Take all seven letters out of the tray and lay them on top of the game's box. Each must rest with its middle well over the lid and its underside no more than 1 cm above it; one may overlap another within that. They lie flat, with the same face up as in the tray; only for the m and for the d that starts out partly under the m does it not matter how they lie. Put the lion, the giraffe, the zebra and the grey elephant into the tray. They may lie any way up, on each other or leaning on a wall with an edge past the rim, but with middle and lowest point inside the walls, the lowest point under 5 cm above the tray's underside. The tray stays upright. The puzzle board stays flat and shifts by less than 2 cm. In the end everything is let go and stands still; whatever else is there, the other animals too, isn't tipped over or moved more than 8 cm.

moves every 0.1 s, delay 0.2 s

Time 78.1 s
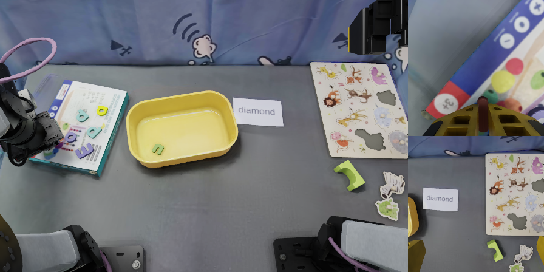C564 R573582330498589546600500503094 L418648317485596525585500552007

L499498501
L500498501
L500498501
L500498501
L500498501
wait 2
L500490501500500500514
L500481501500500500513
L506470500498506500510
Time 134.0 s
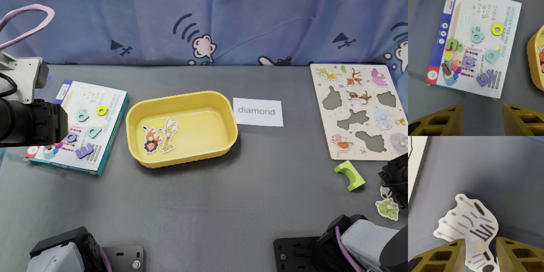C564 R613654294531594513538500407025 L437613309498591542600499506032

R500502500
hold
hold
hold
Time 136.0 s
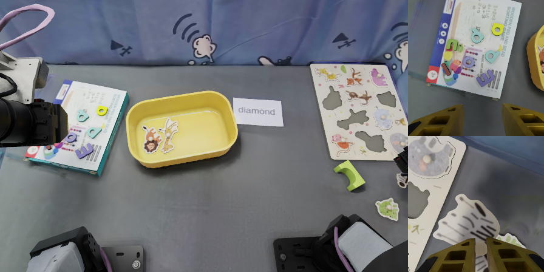C564 R608637298531593519549501413008 L437613309498591542600499506032

R466495500497491502492
R465496501498491501492
R457496505498488500492
R470497500498493500492
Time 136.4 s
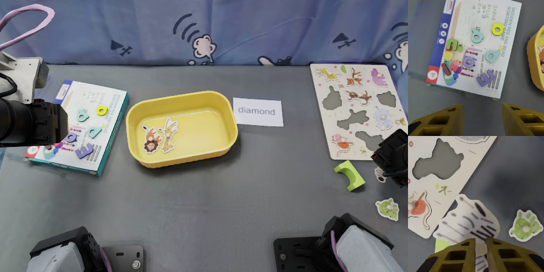C564 R595636301525594522563501422008 L437613309498591542600499506032

R472498498498495500492
R470498499498494499492
R461496504499490499492
R473496501499494499492
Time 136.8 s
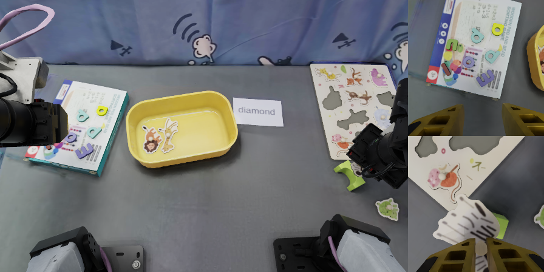C564 R583635304521595525573501432008 L437613309498591542600499506032

R476495502500496498492
R473493505500495497492
R464491509501490497492
R475491508501494498492
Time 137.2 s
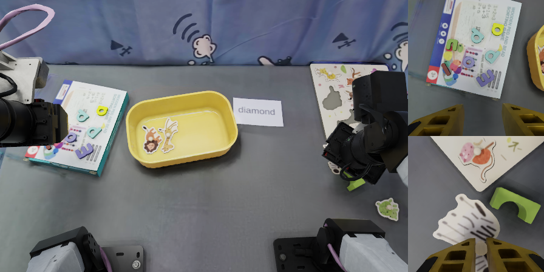C564 R571635305517595527582501443008 L437613309498591542600499506032

R477491508502496498492
R473491509502494498492
R463489512503490498492
R474491510503493499492
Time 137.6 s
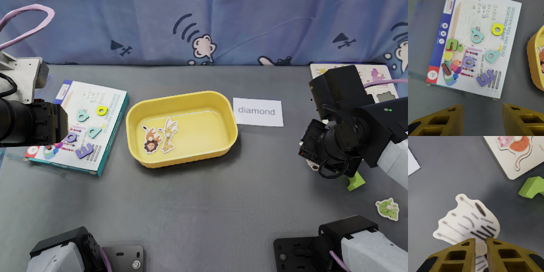C564 R560635307515595526588499453008 L437613309498591542600499506032

R475491512504494499492
R471490513504492499492
R461489516503488499492
R470490514504492500492
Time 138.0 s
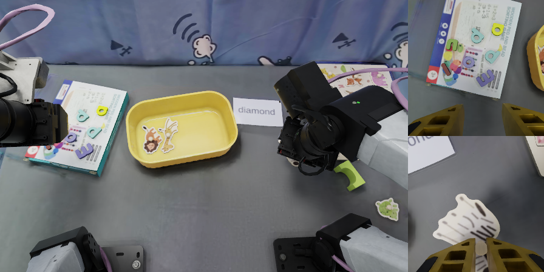C564 R550634309512596527593499464008 L437613309498591542600499506032

R471490514504492500492
R468491513504490499492
R459490515503487499492
R469491513503491500492
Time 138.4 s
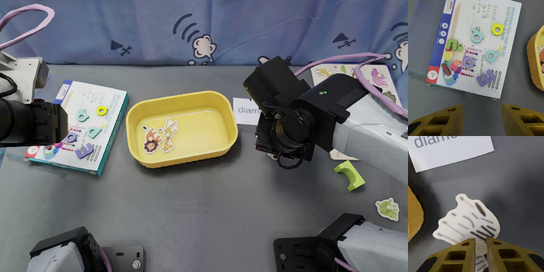C564 R539634312508595529597499475009 L437613309498591542600499506032

R470491513504491500492
R467491512503489500492
R458491514503485499492
R467491512503488499492
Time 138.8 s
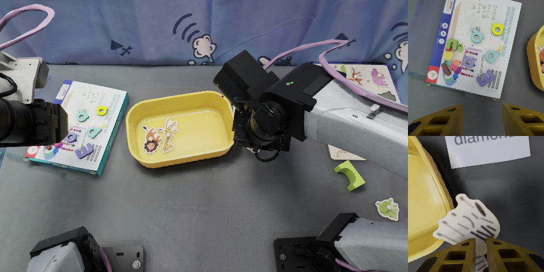C564 R528633316505595530599499486009 L437613309498591542600499506032

R467493512503487500492
R466494511502486500492
R460496512502485500492
R465496510502487500492
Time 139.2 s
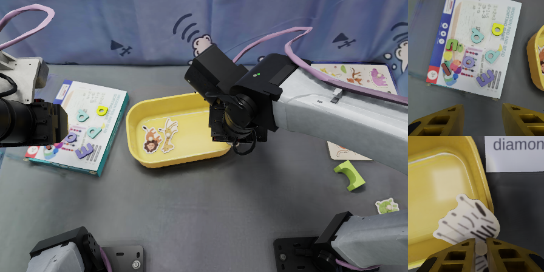C564 R518632319502595531600499497009 L437613309498591542600499506032

R470498508501489500492
R475500507501490500492
R476501506501491501492
R478502505501492501492
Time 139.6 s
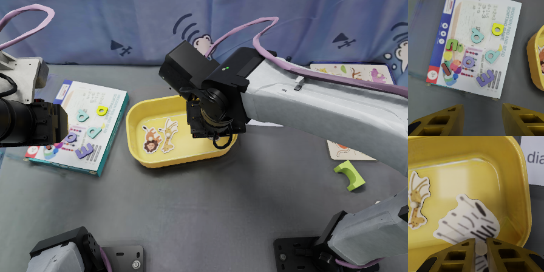C564 R507633322499595532600499509009 L437613309498591542600499506032

R481500504501493501492
R482498505501494501492
R485498504501495501492
R485498504501495501492
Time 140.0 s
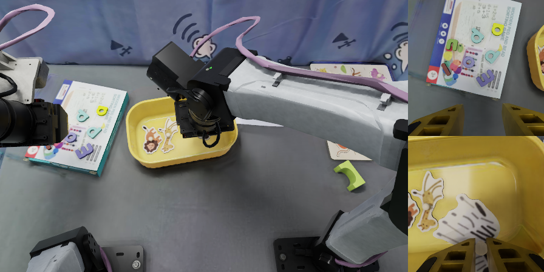C564 R503635323497595531599499514009 L437613309498591542600499506032

R486499503501495501492
R486499503501495501492
R488498502501496501492
R491496502501497501492
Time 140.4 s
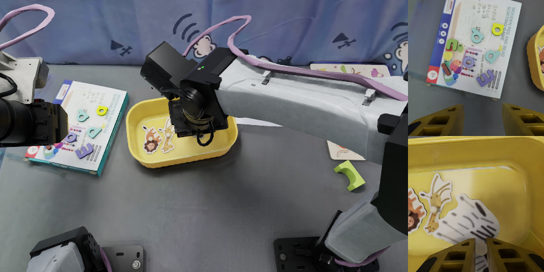C564 R500636324496595531599499517009 L437613309498591542600499506032

R493495502
R494495502
R494495501
R494496501
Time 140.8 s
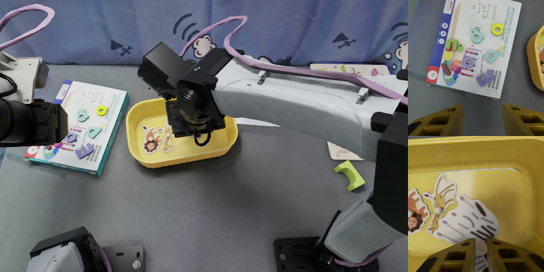C564 R499636324495595531598499518009 L437613309498591542600499506032

R495497501
R498499500
hold
hold
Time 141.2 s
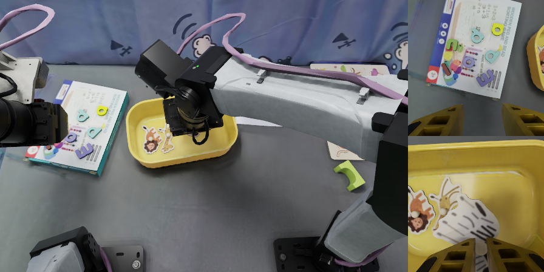C564 R498635325494594532598500519009 L437613309498591542600499506032

hold
R500508500
R500516500
R500526500
R502532498
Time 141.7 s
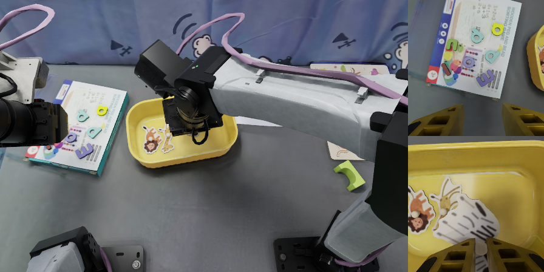C564 R497636325493594532598500520009 L437613309498591542600499506032

R502529498
R501523500
R499518501
R500517500
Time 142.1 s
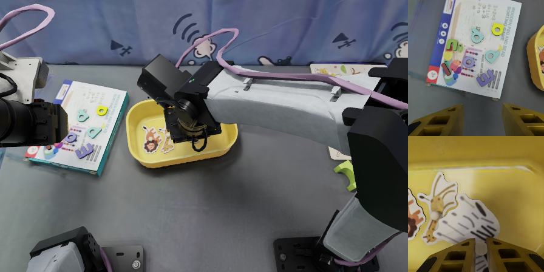C564 R498644324495595531598499520009 L437613309498591542600499506032

R502517499
R503514498
R503513498
R503513498
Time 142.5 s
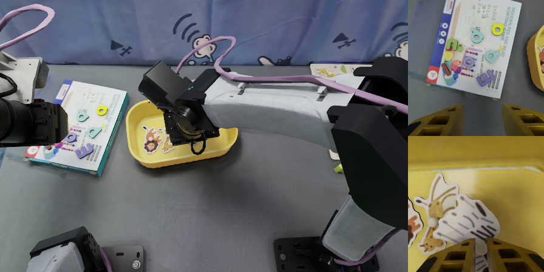C564 R497648325494594532598500520009 L437613309498591542600499506032

R503515498
R504514497
R504511497
R504507497
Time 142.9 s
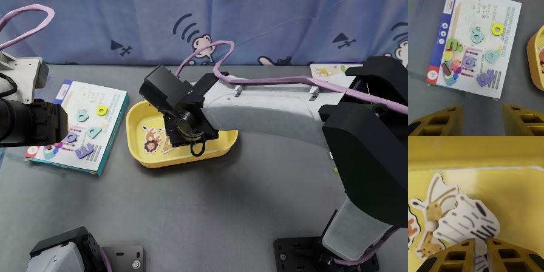C564 R497650325493594532598500520009 L437613309498591542600499506032

R504506497
R505506497
R505505497
R503503498
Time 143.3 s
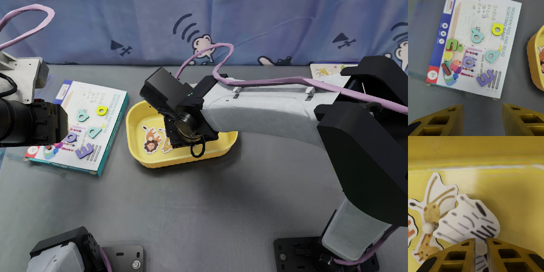C564 R497651325493594532598500520009 L437613309498591542600499506032

hold
hold
hold
R500490500500500499518
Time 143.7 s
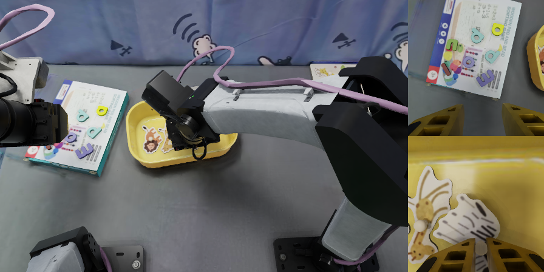C564 R498652324494595532598500520009 L437613309498591542600499506032

R500480500500500499518
R500464501500500500515
R499450502
R513441502501502501500
R528439501501504501500
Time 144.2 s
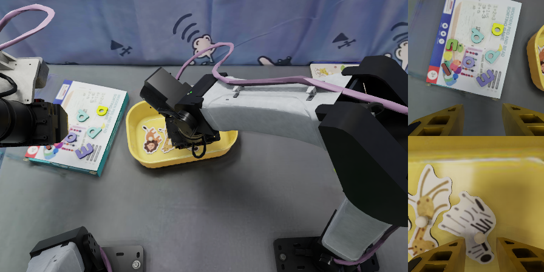C564 R498648324495595531598498520026 L437613309498591542600499506032

R542457498500505500500
R550474499499506499500
R552489497499505498500
R551496495498504498500
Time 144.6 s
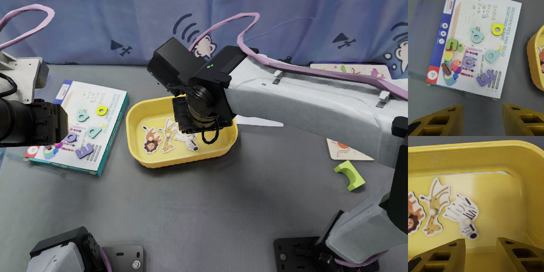C564 R506633326494594534599501515026 L437613309498591542600499506032

R549495496499504499500
R546492499500504500500
R545492499501503501500
R545493499501503500500
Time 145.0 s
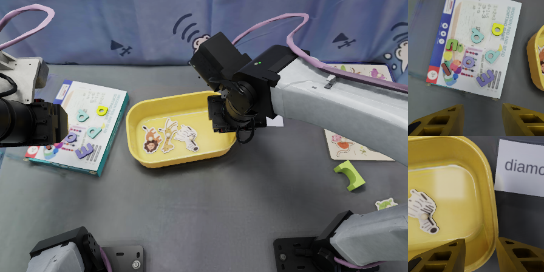C564 R522633325498595532600499508026 L437613309498591542600499506032

R545495498500503500500
R544494499501503500500
R545495498500502501500
R544495497500502501500
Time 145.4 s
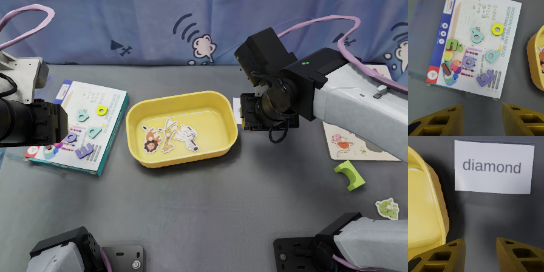C564 R537633325501595532600499501026 L437613309498591542600499506032

R544495498500501501500
R542496497500501500500
R542496497500501500500
R541496497500500500500
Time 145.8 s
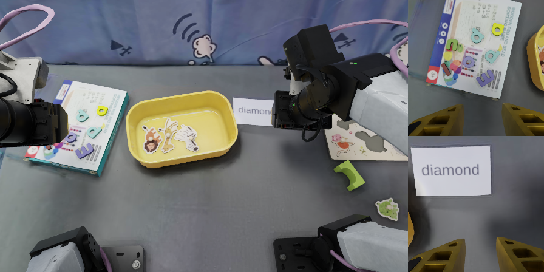C564 R553632325502595532600500494026 L437613309498591542600499506032

R542496497501500500500
R541496497501500500500
R541496497501500501500
R540495499501500501500
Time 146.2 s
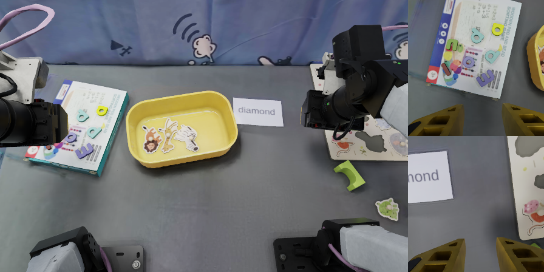C564 R568632325505595531599499487026 L437613309498591542600499506032

R540495500501500501500
R539495502502499500500
R540494504502499500500
R541491507504500500500
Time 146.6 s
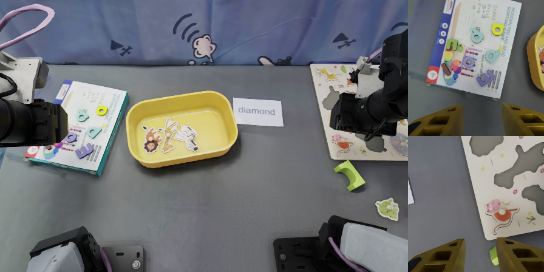C564 R583633322506596529598499481026 L437613309498591542600499506032

R543489509504500500500
R544489509505500500500
R544490509505500499500
R543495508504501499500
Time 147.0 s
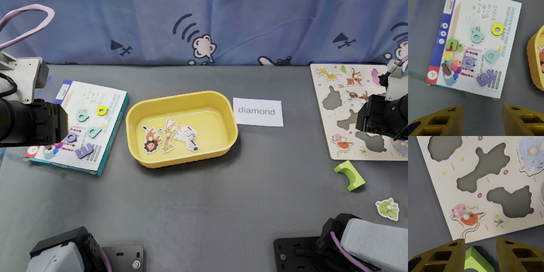C564 R597634322507596528597500476026 L437613309498591542600499506032

R542500508504501499500
R540502509504501499500
R529499508505500499500
R523500509505499498500
